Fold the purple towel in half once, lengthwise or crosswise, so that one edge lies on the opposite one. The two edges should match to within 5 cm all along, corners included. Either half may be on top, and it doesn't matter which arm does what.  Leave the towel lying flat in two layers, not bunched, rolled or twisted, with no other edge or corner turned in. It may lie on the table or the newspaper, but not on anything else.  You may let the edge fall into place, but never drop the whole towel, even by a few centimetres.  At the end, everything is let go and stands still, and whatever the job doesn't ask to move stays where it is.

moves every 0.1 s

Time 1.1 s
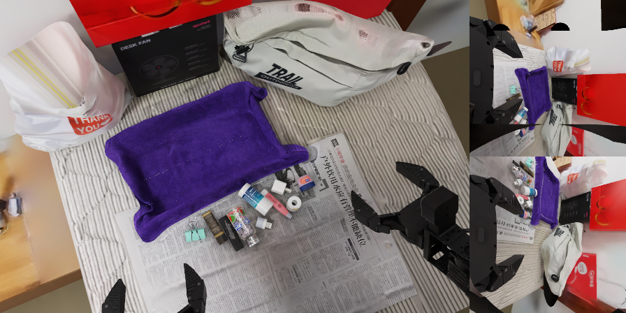C574 R567715301457556571585499553108e629629192 L463694254482557580597498523108e493622126

R493500503501495494460 L499507504497504505460
R485500506502489489460 L497515507494508511460
R480496509503487488460e523506531 L497517510493509512460e464511508
R480497509503487487460e524506535 L498517510493509512461e464511509
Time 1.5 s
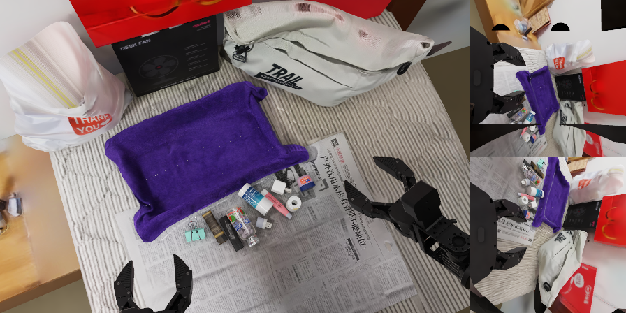C574 R562716303457562566575485564068e633631199 L461699256482562577598514512067e484625128

R478498507503486487477 L499516510493510512478
R478498508503486487487 L499516510493510512488
R480500508502487487495 L498516510493510512495
R480499509503487488500 L498516510493510512500
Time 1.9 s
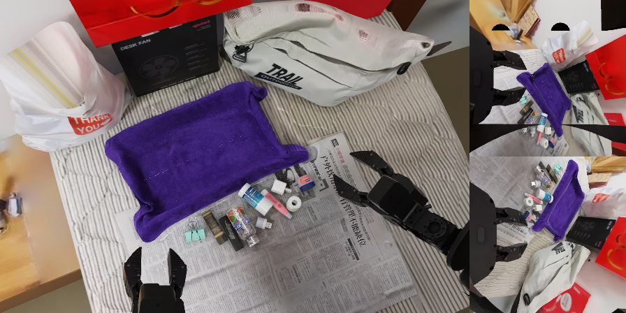C574 R555717305458569559557469576051e637635211 L460706260481566572595532496051e473630133

R479500508503487488500 L498516510493509512500
R480502507502487487500 L499515510493509512500
R480502507502486487500 L499515509493510512500
R481502508503486488500 L499515509493510512500
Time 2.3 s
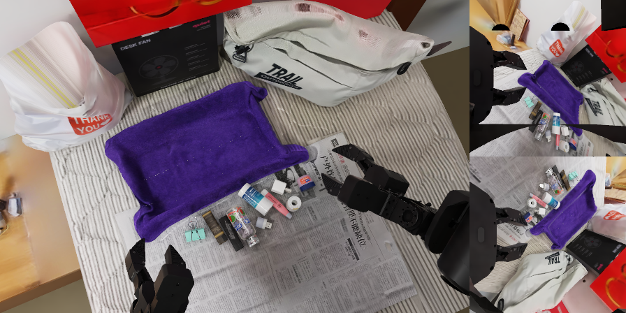C574 R549719308461575554535458584051e636639224 L459713263478570568586547479050e464634141

R482503508503487488500 L499515509492510513500
R483505507503487487500 L500515509492510512500
R482505508503486487500 L500514509493510512500
R482507507503486487500 L499515508493510512500
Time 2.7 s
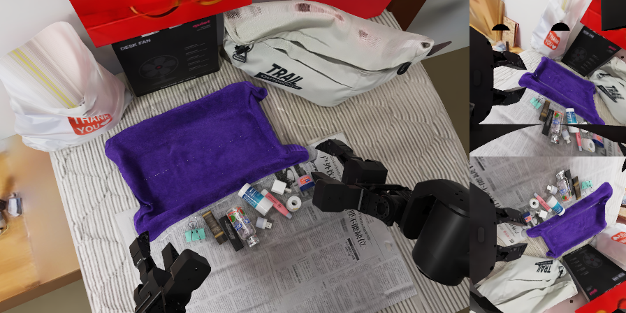C574 R542721310466580549510451587051e632642238 L458719266474573563572559462050e457638150

R484507508503487487500 L499515508493510512500
R484508507503487486500 L498514508493509513500
R486508508503488487500 L499513507493509511500
R487507506502490490500 L501511507494508509500
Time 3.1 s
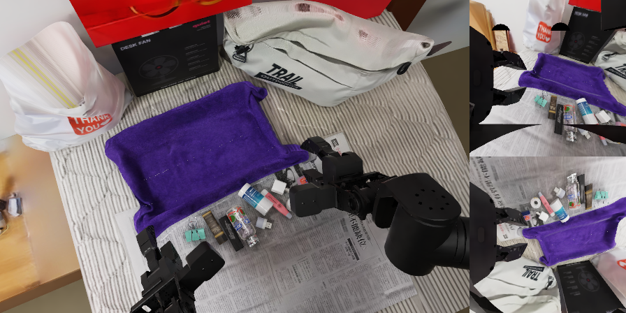C574 R537725312474585547485449585051e626644251 L457724269469574559555565448050e452640159

R490505505502492492500 L498509505496506508500
R494502503501495496500 L500505503498503504500
R495502502501496496500 L499504502498502504500
R496505502501495495500 L498505503497503505500
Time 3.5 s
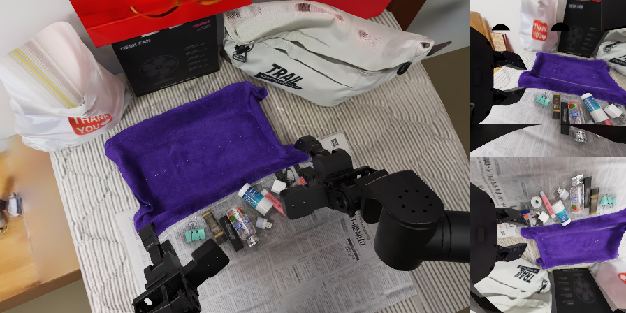C574 R535727313477586546475449582051e622644256 L457726270467574558547567442050e451642164

R494505503501495495500 L500507503497504505500
R494504503501495495500 L499505503497504505500
R493504503501495495500 L499506502497504505500
R496502502501497497500 L499503502498502503500
